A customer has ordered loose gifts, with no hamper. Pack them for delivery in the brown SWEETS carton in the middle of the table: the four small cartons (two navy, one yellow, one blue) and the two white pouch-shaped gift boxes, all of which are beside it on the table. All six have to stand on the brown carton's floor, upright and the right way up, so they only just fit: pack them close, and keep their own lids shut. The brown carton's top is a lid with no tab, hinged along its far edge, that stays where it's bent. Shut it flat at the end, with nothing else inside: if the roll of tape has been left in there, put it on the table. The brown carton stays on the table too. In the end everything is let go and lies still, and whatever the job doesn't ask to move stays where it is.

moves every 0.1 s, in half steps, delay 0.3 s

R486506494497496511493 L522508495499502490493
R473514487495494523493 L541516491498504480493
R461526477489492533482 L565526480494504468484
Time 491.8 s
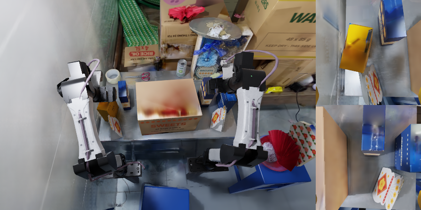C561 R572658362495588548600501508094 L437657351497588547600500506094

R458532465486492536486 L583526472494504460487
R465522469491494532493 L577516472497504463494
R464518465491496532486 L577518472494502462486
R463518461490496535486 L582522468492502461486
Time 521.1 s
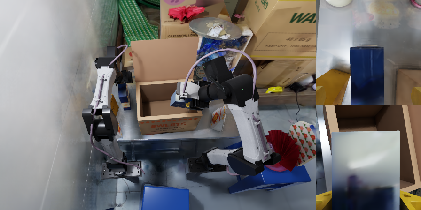C561 R531645340457583535510466594048 L449682389495593535599499515080

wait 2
R495508506494500502500 L489500499503502497500
R492514513488500502500 L479500498502504493500
R490522520484500501500 L475506500500502494500
R486530528477502501500 L473512502
R488532529477502501500 L487522506500498500500
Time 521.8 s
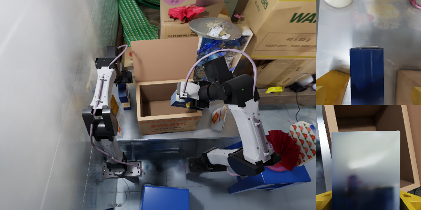C561 R531645340457583535510466593048 L449682389496593536599499514080

R491530526478504503500 L497532505497496503500
R493528523478504503500 L508534506
R493530523476504503500 L517536507
R491534524475504501500 L513544502496496501495
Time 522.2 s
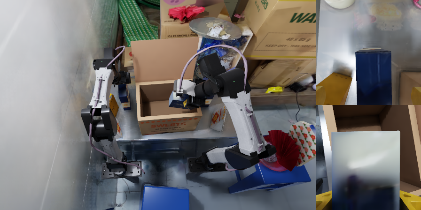C561 R529649344458586528510474596048 L447684390497593536599498514080

R491532524475506501500 L501550496494496502495
R492532521476506503500 L491554499496494501490
R492532521476506503500 L491548505501494502490
R491536524474506504500 L492532502501494502490
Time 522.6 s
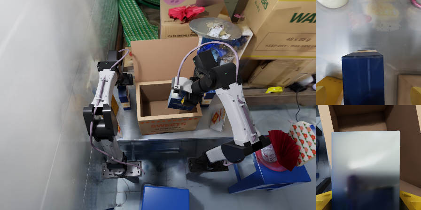C561 R528654347459589521511483598048 L450690391497593536599498514077

R489540524473506502500 L491516497498494501492
R490550528469508501500 L493504498498496501495
R491558530465508501500 L492500500
R491570532464504499500 L492500500
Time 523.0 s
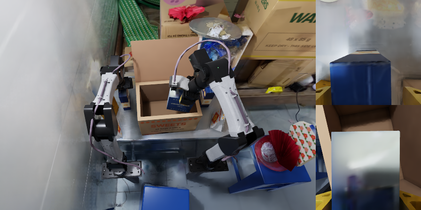C561 R526660352460591511514494599048 L450697391496593536599498514061

R493578532462500499500 L492500500
R498574521468494499500 L494500500
R502568514473490500500 L494500502
R506564500478482503500 L494500502
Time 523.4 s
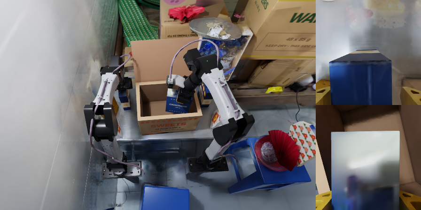C561 R524669356462593500516506599048 L450697391496593536599498514060

R509562495482476503500 L496500501
R511562488485472507500
R512562486490470507500
R512560484490474509500
